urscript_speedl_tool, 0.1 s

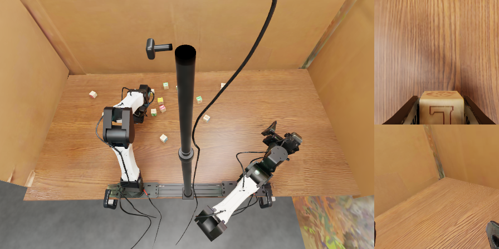R 392 750 373, 54 4 84, 79 32 -53, 97. L -315 924 537, -46 89 3, 0 -3 100, 30. Camera 989, -2 88 48, 100 2 0

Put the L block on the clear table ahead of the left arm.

speedl(in_tool([0.000, 0.000, 0.000, 0.00, 0.00, 0.00]), a=5) # right
rq_move(0) # right
speedl(in_tool([-0.025, 0.001, 0.049, 0.00, 0.00, 0.00]), a=5) # left
rq_move(208) # left
